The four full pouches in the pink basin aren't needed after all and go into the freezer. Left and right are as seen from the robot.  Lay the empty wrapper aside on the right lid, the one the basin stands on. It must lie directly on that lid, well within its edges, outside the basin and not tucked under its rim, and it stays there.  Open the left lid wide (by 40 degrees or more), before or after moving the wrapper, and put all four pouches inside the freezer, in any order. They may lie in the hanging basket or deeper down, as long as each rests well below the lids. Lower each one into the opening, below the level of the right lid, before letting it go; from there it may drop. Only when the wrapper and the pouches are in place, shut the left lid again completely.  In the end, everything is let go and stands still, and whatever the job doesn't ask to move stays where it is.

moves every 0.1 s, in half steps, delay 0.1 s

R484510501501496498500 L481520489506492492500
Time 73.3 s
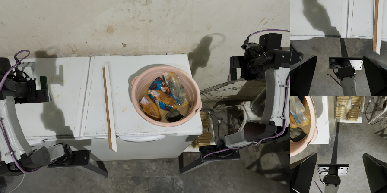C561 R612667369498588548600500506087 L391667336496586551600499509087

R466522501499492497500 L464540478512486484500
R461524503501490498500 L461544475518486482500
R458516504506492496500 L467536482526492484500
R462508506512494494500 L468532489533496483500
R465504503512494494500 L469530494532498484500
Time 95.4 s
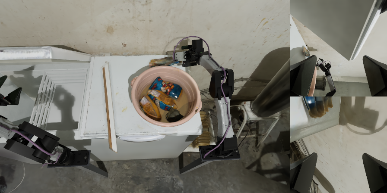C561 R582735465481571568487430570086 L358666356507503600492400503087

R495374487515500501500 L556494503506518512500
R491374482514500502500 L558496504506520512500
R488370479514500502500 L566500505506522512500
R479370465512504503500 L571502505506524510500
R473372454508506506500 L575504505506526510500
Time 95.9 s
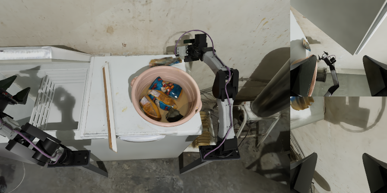C561 R582719464480566573488425565086 L366668358516503599491400504087

R474392452506508505500 L565498503508524511500
R470408441500512509500 L565498503508524511500
R471424431493518510500 L568500502506524510500
R478438436491518509500 L562498501506522510500
R475448428489522510500 L561498498507522508500
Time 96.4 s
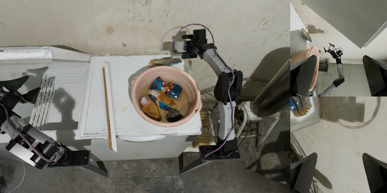C561 R575706457479564574493423564086 L375671360527502596493400504087

R473456418485524513500 L561500498507520508500
R475462413483526512500 L561502498507522508500
R471462408481528513500 L561500498507522508500
R470464406480530515500 L559498497507522508500
R473468405480530515500 L559502497506522505500
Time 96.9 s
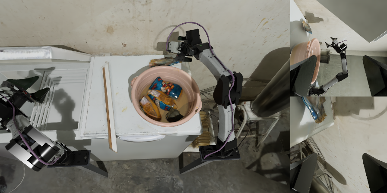C561 R565703444481571568508432573086 L385675362539502592494400505087

R473468405480530515500 L561502498506522505500
R473468403478532514500 L559504497506522505500
R475470404478532514500 L556504498506522505500
R473466403478532514500 L555506497505522504500
R473456405481532515500 L554508499505522504500
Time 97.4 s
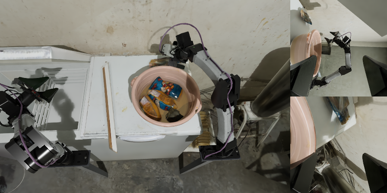C561 R555705428484580557524447581086 L395677363550502587496400504087

R473444409485532517500 L552510498505522503500
R473442409485532517500 L551514500505522503500
R471442408485532517500 L552514498505520503500
R473446409483532516500 L550510497505520503500
R472452407481530515500 L550510497504520502500
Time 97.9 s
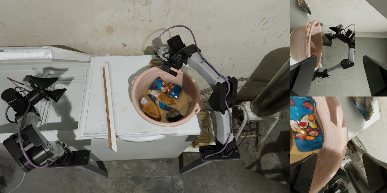C561 R546705413485587547542463583086 L404680364560501580497400504087

R472454407481530517500 L549512499504520502500
R472458407481530517500 L547512498504520502500
R470466406481528517500 L547514498504520502500
R465468406482528520500 L547514498504520502500
R468472409482526520500 L547514498505520503500
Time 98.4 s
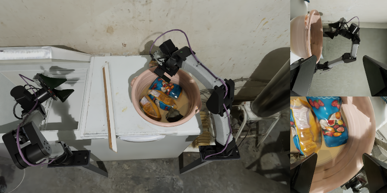C561 R538705399485591538557477579086 L413683365569502572497400505087

R471490408480524519500 L547514498505520503500
R472508407476524517500 L547514498505520503500
R473514414479522516500 L544512497508518502500
R466520424482522518500 L544512497508518502500
R460520432486522520500 L544510497508518502500
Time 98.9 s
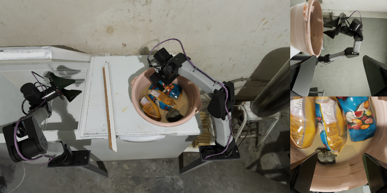C561 R532711384483595526569492572086 L421687366577502563497400506087

R456518439490520522500 L544508497506518501500
R455524445491520522500 L544508497506518501500
R456528448493518523500 L541508498504518500500
R458528453493518523500 L541506498504518500500
R463512467496514522500 L531502500506514501500
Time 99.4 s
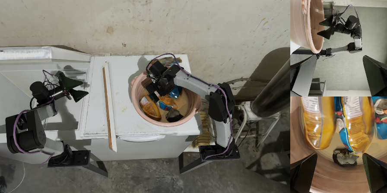C561 R526724371481597518577504563086 L429691366584501554498400506087

R464504474499512521500 L527496500508512502500
R467500477499510520500 L522494500508510502500
R471500477500508518500 L522492500508510502500
R474496476499508515500 L521492501508510502500
R476492480500506513500 L516490503508508502500
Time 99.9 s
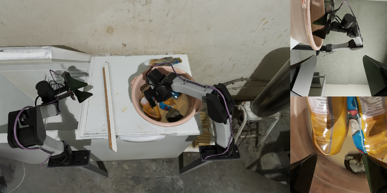C561 R522732366477596515582511557086 L434693366587502549498400507087

R478486485500504513500 L513488504510508503500
R483486485501504512500 L513486506511506501500
R485488484499502511500 L513486506513506502500
R488490483500502509500 L513486504511506501500
R486490482500502509500 L512484503510506503500
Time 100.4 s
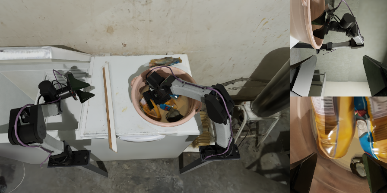C561 R520734364474596514583514554086 L436695366589502546498400507087

R489488486500502509500 L509484504508506502500
R490484489501500507500 L506484505508504502500
R493480492501500507500 L507486503506504501500
R495480493501498507500 L505486503506504501500
R495480493502498505500 L505486503506504501500
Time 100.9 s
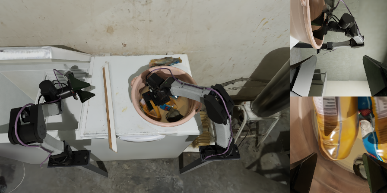C561 R519736363473595514584516552086 L436694366589501545498400506087

R495480493502498505500 L503488504506504501500
R496480494 L504492502
R498482495 L503496499
R499486497 L502498496
R500496500
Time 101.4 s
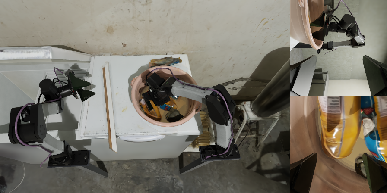C561 R518733362471595514583517553086 L437693366590501544499400504087

hold
hold
hold
hold
R491530505
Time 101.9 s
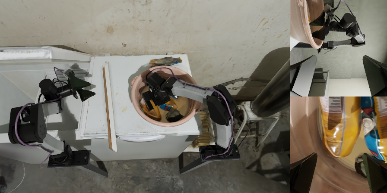C561 R518733362470594515583518553086 L437693366590500543499400503087

R482558509
R482558509
R483574507
R486580506496500494500
R490570506496500494500
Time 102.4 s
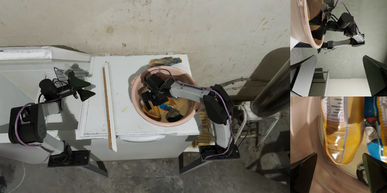C561 R515737364468593516582519554086 L437693366590500543499400503087

R491568505496500494500
R493562505
R491560505
R496554505
R496550503496502494500
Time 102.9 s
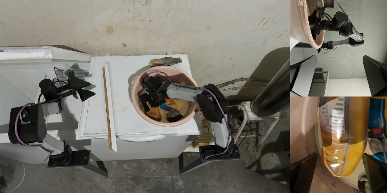C561 R513744365468594516582519554086 L437693366590500543499400503087

R496548503
R496548505
R496550505
R496550505
R496546505
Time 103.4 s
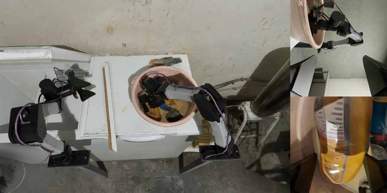C561 R513748365469594515583519553086 L437693366590500543499400503087

R496538505
R496534503
R498530504
R498530504
R498530504
R498530504
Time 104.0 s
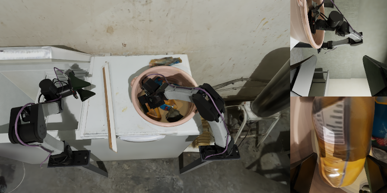C561 R512749365469594515583519553086 L437693366590500543499400503087

R498524504
R496510505
R494496508
R495498506
R497498505
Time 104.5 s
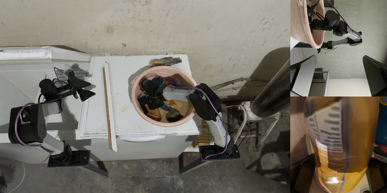C561 R512753365471595514583518553086 L437693366590500543499400503087

hold
hold
R499498502502500501460
R499498502501500503460
R496498498501498503460
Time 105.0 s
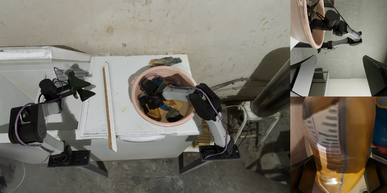C561 R512753365472595515583517553077 L437693366590500543499400503087

R496498498499498502460
R498498499499498502460
R498498499501498503460
R500468500500500504490
R502438501499500506490
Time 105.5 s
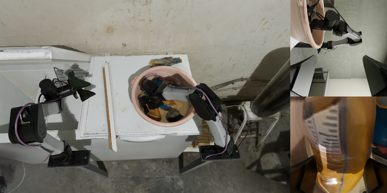C561 R512753365472595515583517553074 L437693366590500543499400503087

R504410502498500508490
R502408501498500508490
R499380502499500511490
R499352506500502513490
R495356511503502517490
R491336518506502520490
R490356520507502521490
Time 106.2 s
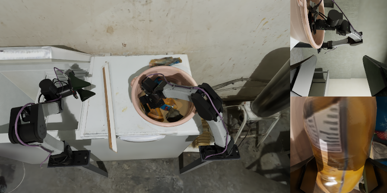C561 R514749363475596509584517552074 L437693366590500543499400503087

R492376516508502520490
R497366512507504523490
R499346511502504528490
R498352513502504528490
R494342517505506531490
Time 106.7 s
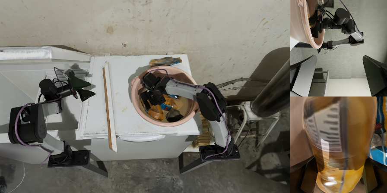C561 R514739364471595508584521550073 L437693366590500543499400503087

R491332518505508540490
R492350512505506536490
R493338510502508543490
R492358507502506537490
R489366504503506535490
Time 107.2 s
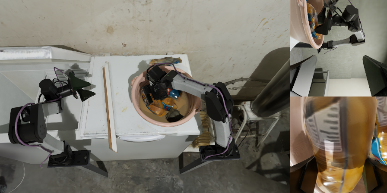C561 R515728367462592508583531546073 L437693366590500543499400503087

R490350506502508543490
R488358506502506541490
R489334508501508549490
R490350506503506544490
R488358501505504540490
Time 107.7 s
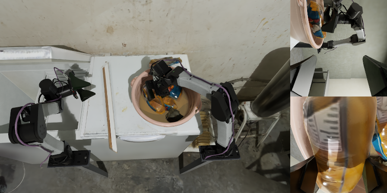C561 R516721369453588506582541540073 L437693366590500543499400503087

R487342500502506547490
R483354498502504546490
R486330502501506554490
R486344502505504549490
R483356498508502544490
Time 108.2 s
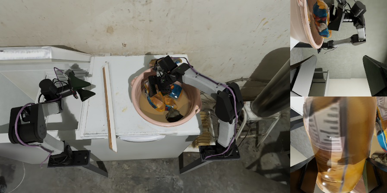C561 R516713370444583504579552533073 L437693366590500543499400503087

R481368498512500539490
R471354495509502551490
R472358498510502549490
R467338500508504562490
R471350500509502555490
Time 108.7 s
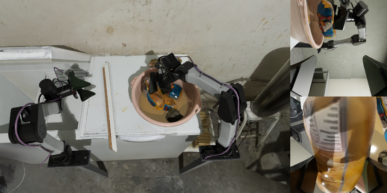C561 R515708370438578504576559527073 L437693366590500543499400503087

R459352493505506563490
R445352489505508569490
R451360487507504563490
R461360493512500554490
R469358496519494547490
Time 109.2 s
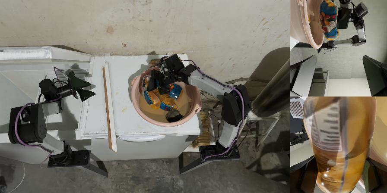C561 R511704370427569506569571515073 L437693366590500543499400503087

R448356488516498559490
R451360486518496555490
R459362485518494551490
R469358485520492545490
R477358493523492544490
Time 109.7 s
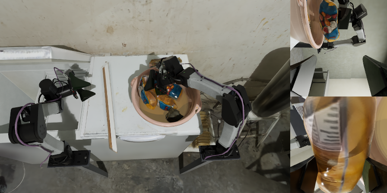C561 R507703370423563508564576511073 L437693366590500543499400503087

R453358486520496556490
R457360484519496553490
R433364479516498563490
R415368474514502569490
R429372481516502563490
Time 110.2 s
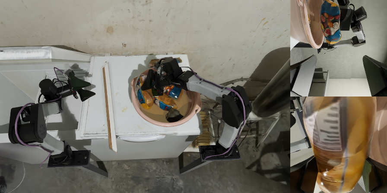C561 R502701368417554509555583507073 L437693366590500543499400503087

R447370490518500555490
R439370502521504559490
R421378502517510566490
R424390501516510563490
R411404495513510564490
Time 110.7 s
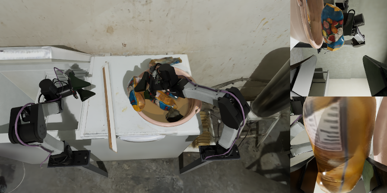C561 R491698364409539511540592502073 L437693366590500543499400503087

R409414496512512563490
R413414505512516563490
R441404516515516556490
R453390519518516555490
R458378522521516557490
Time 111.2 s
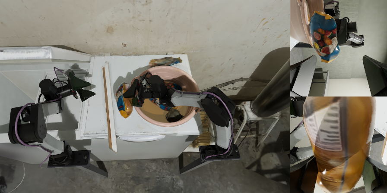C561 R477704358405529511528596494073 L437693366590500543499400503087

R455376520522516560490
R457380519521516557490
R460378514520514554490
R466370515521512552490
R474358521526512552490
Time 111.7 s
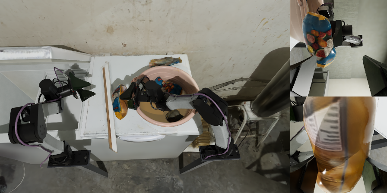C561 R471708357404523515522597491073 L437693366590500543499400503087

R481350526526512552490
R484346528527510551490
R485346526527510551490
R485350526528510549490
R485350526528510549490
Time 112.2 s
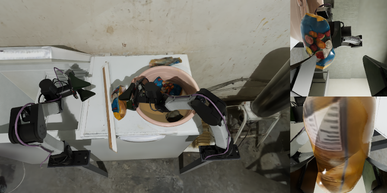C561 R470708357404522517520597490073 L437693366590500543499400503087

R487354523528508549490
R486370515525506545490
R486396506520504541490
R485420499517504535490
R485440495513502528490
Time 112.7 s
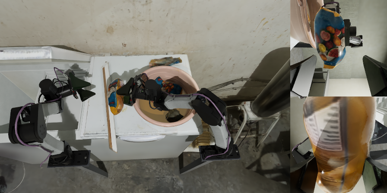C561 R467697360403509521508600495073 L437693366590500543499400503087

R489454495512502526490
R493464497512502521490
R497468501511502519490
R500468504511502519490
R500466504511502519490
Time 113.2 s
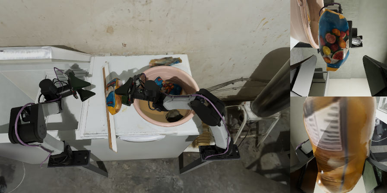C561 R465695359402505521504600496073 L437693366590500543499400503087

R501466503511502519490
R501466503512502517490
R502466501510502516490
R502468501509502513490
R500476500508502511490
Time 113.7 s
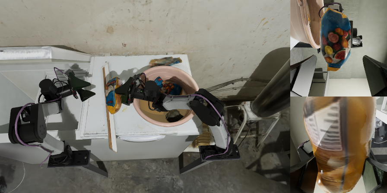C561 R465693360402501522500600498073 L437693366590500543499400503087

R501484498505500507490
R501488498504500506490
R501490498505500504490
R501490498
R501490498
R501490498
R501490498
R501490498
R501490498
R501490498
R501490498
R500490500
R502490501 L520502492500506500500
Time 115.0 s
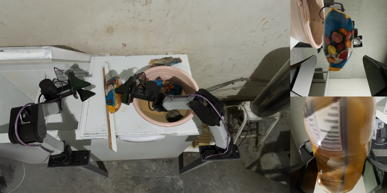C561 R465692360402498522498600499073 L437693366590500543499400503087

R502490501 L534504485500512500500
R502490501 L541506480500516500500
R502490501 L537504482500514500500
R502490501 L528504487502510501500
R502490501 L523502489502510501500
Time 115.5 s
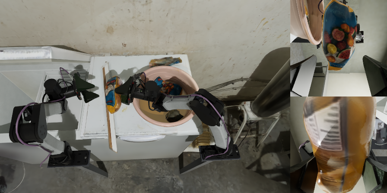C561 R465692360402498522498600500073 L443694363593501536499400504087

R502490501 L518502491502506501500
R502490501 L517502493503506499500
R502490501 L517502493503506499500
R502490501 L520500492504508500500
R502490501 L520496492506508501500
